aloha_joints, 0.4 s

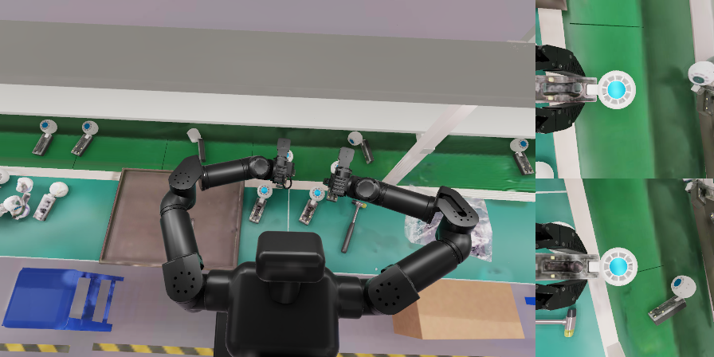R joints -91 -63 109 -123 -142 4 -68, 443 -230 94, 33 -8 -94, -23 -97 0, 43. L joints -84 23 -100 -89 141 21 65, 510 -18 56, 33 -4 -94, -14 -99 0, 43. Camera -33 44 1276, 39 0 -92, 3 -100 1
[-1.458, 0.403, -1.743, -1.556, 2.454, 0.361, 1.142, 0.40, -1.594, -1.096, 1.902, -2.140, -2.485, 0.074, -1.185, 0.40]

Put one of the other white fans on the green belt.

[-1.448, 0.359, -1.703, -1.435, 2.442, 0.413, 1.126, 0.27, -1.613, -1.044, 1.895, -2.030, -2.496, 0.161, -1.136, 0.27]
